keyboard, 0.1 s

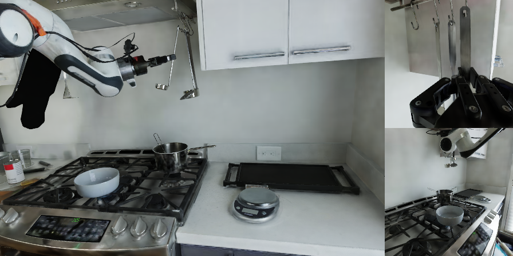R -80 -44 1088, 95 -17 25, 26 1 -97, 17. Camera 545, -2 23 97, 100 8 0

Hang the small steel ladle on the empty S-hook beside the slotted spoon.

> d2 x17
